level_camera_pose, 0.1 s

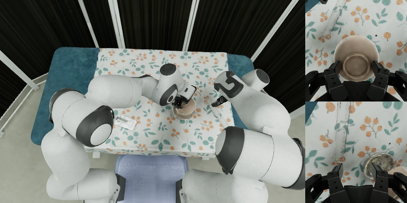R 363 991 466, -26 96 10, -76 -15 -63, 53. L 177 993 470, 34 94 -1, -55 19 -81, 63. Camera 1144, 0 90 43, 100 0 0
R591748367474596510424485437053 L544748368534594499445519419063

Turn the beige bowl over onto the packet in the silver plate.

R597753365486599506418491444053 L546754370519598499445510417045
